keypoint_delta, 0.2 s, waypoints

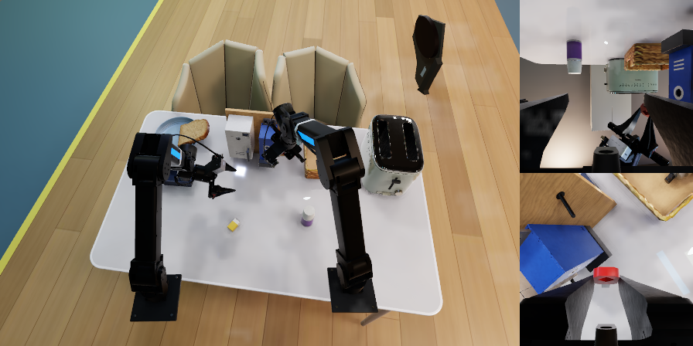R 65 893 668, -9 93 34, 63 32 -71, 28. L -123 951 573, 91 41 0, 0 -1 100, 83. Camera 1101, -2 84 53, 100 3 0

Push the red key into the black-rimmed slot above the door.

R502494498499509471458492507 L500500500500500505500500496
